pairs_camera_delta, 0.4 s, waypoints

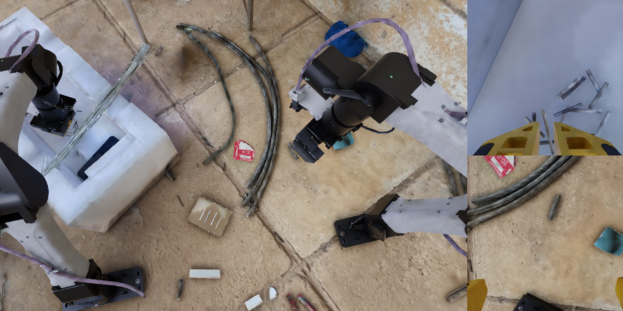R 188 -45 632, -8 23 97, 71 -67 22, 94. L -463 -75 781, -25 39 89, 21 -87 44, 9. Camera 796, -3 -34 -94

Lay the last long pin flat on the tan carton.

R: position x=+0 y=+0 z=+0 grip=-1 | L: position x=+1 y=+2 z=+3 rotation rx=-0.9 ry=+0.6 rz=-0.2 grip=-9
